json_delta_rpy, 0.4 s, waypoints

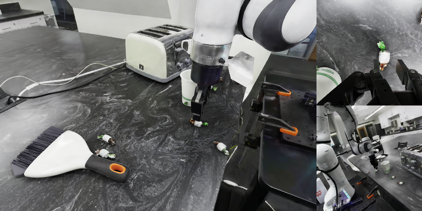R 379 150 46, 0 0 -100, -2 100 0, 32. Camera 305 581 385, 35 -73 -59, -90 -43 0

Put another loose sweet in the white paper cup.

{"arm": {"position": {"x": -1.3, "y": -0.7, "z": -30.5}, "rotation": {"roll": -0.3, "pitch": 0.4, "yaw": 1.0}, "grip": 0.51}}
